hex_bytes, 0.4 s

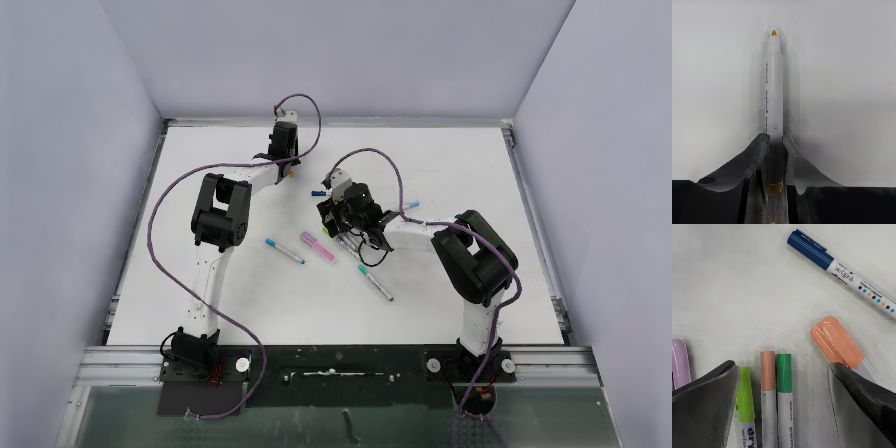R 5 903 549, -52 56 65, 78 0 62, 60. L -140 933 788, -2 55 84, 100 0 3, 11. Camera 954, 1 87 50, 100 -1 0

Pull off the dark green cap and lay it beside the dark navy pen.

77083D84B8098027E6C59800800800800800800FFF
